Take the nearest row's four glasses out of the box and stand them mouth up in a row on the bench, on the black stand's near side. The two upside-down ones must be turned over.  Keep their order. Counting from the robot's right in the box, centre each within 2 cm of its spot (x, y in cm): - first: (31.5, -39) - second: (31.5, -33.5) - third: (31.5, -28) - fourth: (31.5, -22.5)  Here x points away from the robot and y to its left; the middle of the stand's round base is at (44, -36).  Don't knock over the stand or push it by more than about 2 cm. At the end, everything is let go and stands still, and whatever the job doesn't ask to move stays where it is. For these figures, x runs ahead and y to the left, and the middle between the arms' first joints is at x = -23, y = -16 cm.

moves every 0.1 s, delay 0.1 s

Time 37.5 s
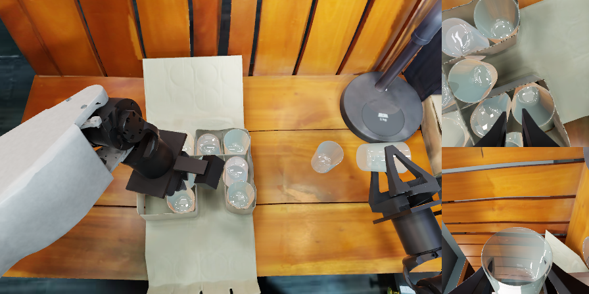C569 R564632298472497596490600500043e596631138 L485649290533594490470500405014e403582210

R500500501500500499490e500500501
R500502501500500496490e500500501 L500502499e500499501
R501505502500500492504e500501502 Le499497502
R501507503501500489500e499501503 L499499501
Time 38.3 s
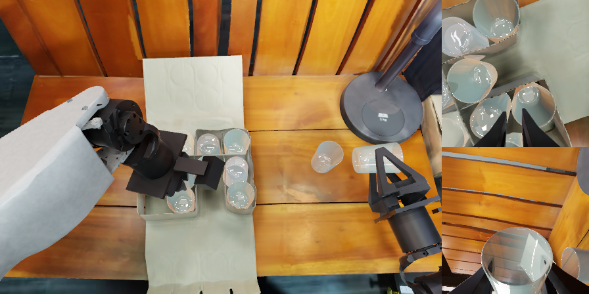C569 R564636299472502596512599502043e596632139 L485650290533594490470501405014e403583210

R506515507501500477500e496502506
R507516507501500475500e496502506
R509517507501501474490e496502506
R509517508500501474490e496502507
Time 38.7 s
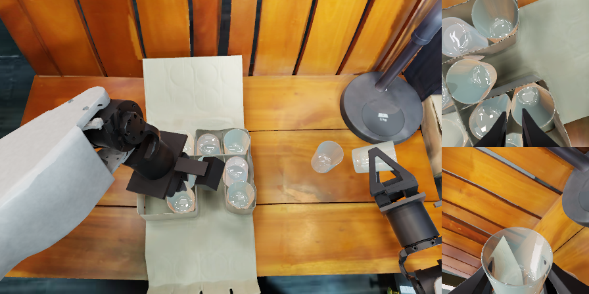C569 R567643302474509596548588505043e594632141 L485650290532594490470501405014e403583210

R511517508500501473504e495502507
R512515508501500473500e495502507
R513515508501501473500e496502507
R513514508500501474490e496502507
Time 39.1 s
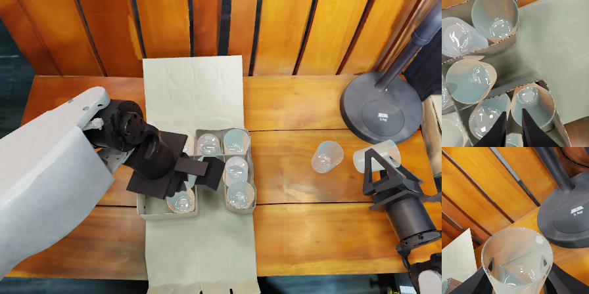C569 R570649304479516596575566505043e593633143 L485650290532594490470500405014e403583210

R513512508500501475490e496502507
R514510507500501477504e495501506
R514509506501501478500e496501506
R513508506500501480500e496501505
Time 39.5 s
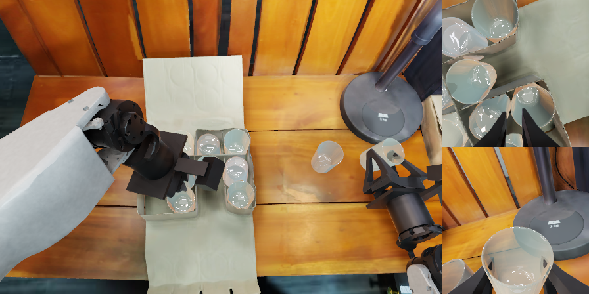C569 R575655307487522597595531506043e592634146 L485650290532594490470500405014e403583210

R511506505500501482490e497501505
R510504505500501485490e497501505
R509503504501501487504e498501504
R507502503500501491500e498501503
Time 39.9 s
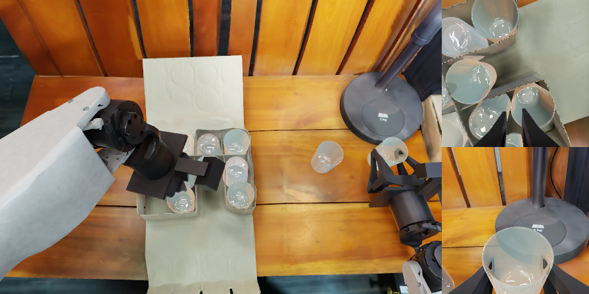C569 R579657309492524597599509506043e591634147 L485650290532594490470500405014e403583210

R505500503500501495500e498500502
R503499502500501498490e499500501
R502499501
R502499501501501499504
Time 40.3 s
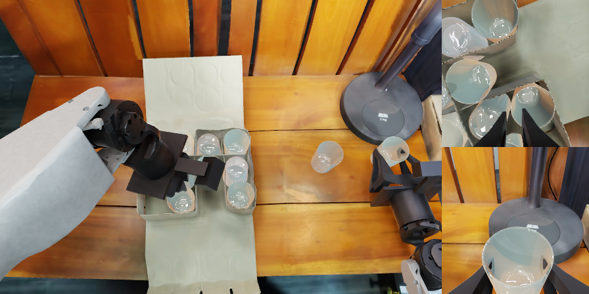C569 R580658309494525597600501506043e591634148 L485650290532594490470500405014e403583210

R502499501
R502499501
R501499500500500500490
hold
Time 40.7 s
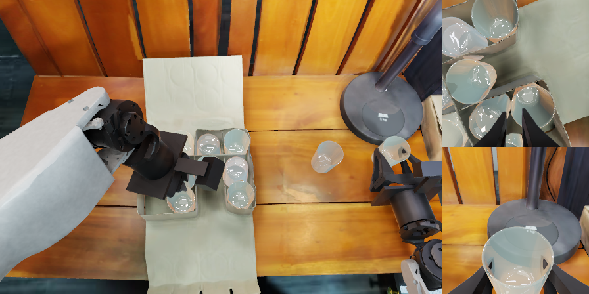C569 R581658309495524597600501505043e591634148 L485650290532594490470500405014e403583210

R500505500500500500504 L500504500
R500509500 L500507499
R500512500 L500513499
R500514500500500500490e510501502 L501516499
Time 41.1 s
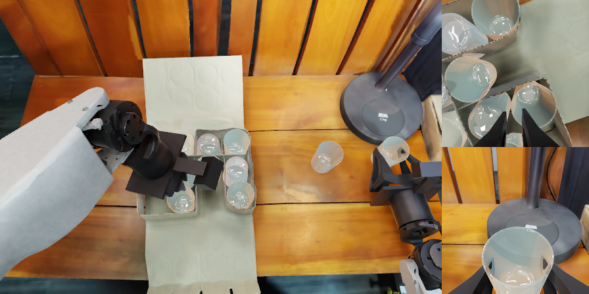C569 R581659310495523597600501505043e591634148 L485651290532594490470500405014e403583210

R500511500e511501502 L502517498
R502507501500499499504 L502516497
R501503500500500500524 L502512497
R500501500500500500524 L502509499
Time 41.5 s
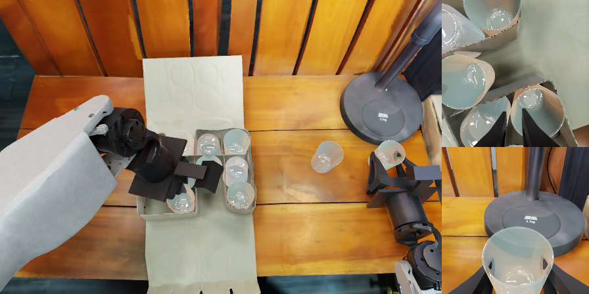C569 R581663310496523597600500505046e593634149 L485656291533594490470500405014e404584210

R500500500500500500516 L502505499500500500486
L501503499500500500486
L501503499500500500495
L501503498500500500495
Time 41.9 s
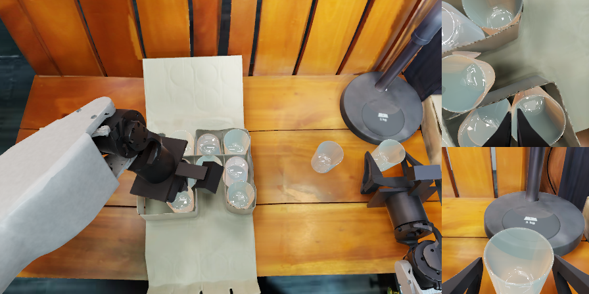C569 R581663310496523597600500505065e593634149 L485657291533594490470501405005e405585210

L501503498500500500495
R500498490 L501503498
R501496480 L501503499
R501494468e510493469 L500499499
R501497460e511490462 L500495500
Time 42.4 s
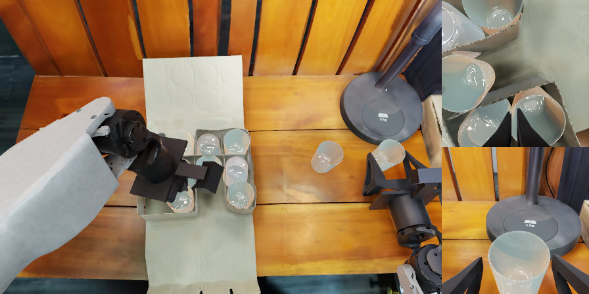C569 R581661307496522597600500504065e594633146 L485657291533594490470501405005e405585210

R503498462 L500493501
R502496463499500500510 L499480502
R502494462499500500510 L499467502
R501494465499500500506 L498464504
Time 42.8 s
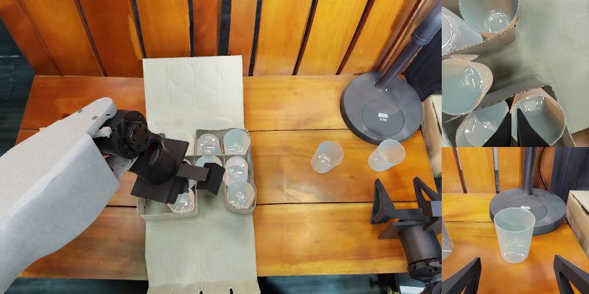C569 R582659295496523597600500504068e597630135 L486657290532594490470500405005e405585210

R501497469499500500513 L499459507
R501497474500500500513 L502458507
R501497478500500500508 L506460504
R501497484500499500505 L517468508
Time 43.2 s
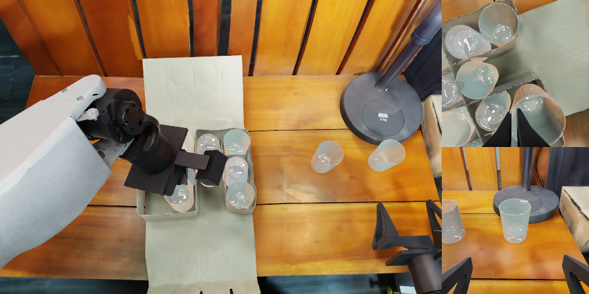C569 R583656283496523597600501504085e598626123 L486643290532594489470500405005e403581211

R501500489 L527476510
R500500493 L529483509e517509518
R500500496 L536488509e521513520
R500500498 L537493509
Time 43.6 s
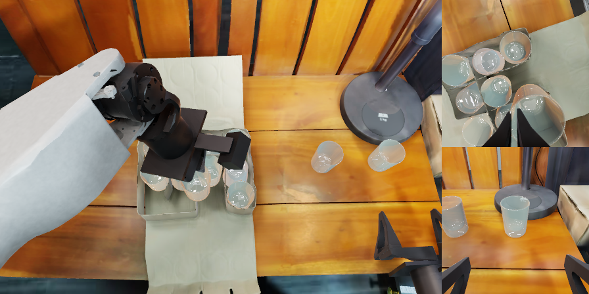C569 R583656279496523597600501504089e599624120 L495635293532594490471500404005e407582216

L540495509
L530494508
L529492509500502500495
L531494510
